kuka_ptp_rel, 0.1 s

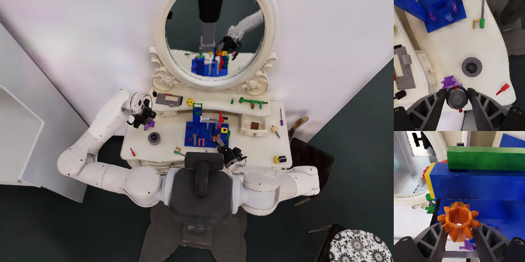R joints -50 -31 -16 -113 153 -38 47, 362 -66 91, 85 52 1, 2 -1 -100, 30. L joints -172 12 159 -113 -1 18 -89, 387 290 230, 19 -10 -98, -94 29 -21, 31. Camera -199 12 1242, 47 2 -88, 6 -100 1

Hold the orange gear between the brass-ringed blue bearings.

R: PTP_REL {A1 0.09, A2 -0.04, A3 0.04, A4 0.11, A5 0.07, A6 0.12, A7 -0.07}
R: GRIP(0.0)
L: GRIP(0.0)
